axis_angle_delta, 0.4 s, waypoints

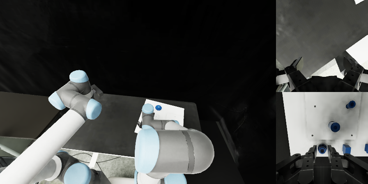R 360 -109 39, 0 0 -100, -27 -96 0, 25. L 335 247 307, 3 0 -100, -68 -74 -2, 85. Camera -127 -43 964, 70 1 -71, 3 -100 3

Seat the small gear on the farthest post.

right position: 0.0 0.0 0.3; rotation: -0.57 0.82 0.06 0.1; gripper: 0.0
left position: 0.0 0.0 0.0
